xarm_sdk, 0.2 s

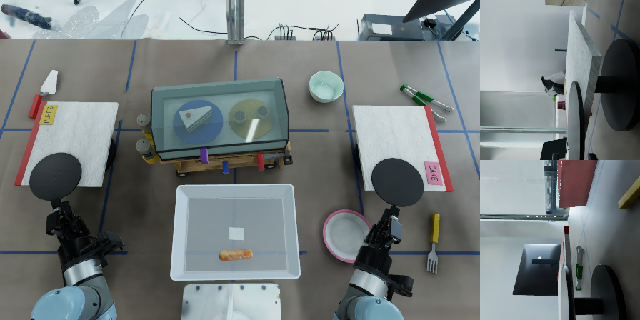R 279 -429 109, 85 -53 -3, -3 1 -100, 30. L 320 444 118, 87 49 -4, -2 -4 -100, 31. Camera 177 -26 811, 35 -1 -94, -2 -100 0
right.set_servo_cartesian([279.0, -429.2, 109.4, -91.9, -0.2, -122.2])
right.set_gripper_position(286)
left.set_servo_cartesian([319.9, 444.1, 117.8, -92.0, -1.6, -60.4])
left.set_gripper_position(297)

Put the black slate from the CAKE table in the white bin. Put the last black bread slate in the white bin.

right.set_gripper_position(287)
left.set_servo_cartesian([317.7, 452.0, 109.4, -91.8, 0.1, -62.4])
left.set_gripper_position(289)
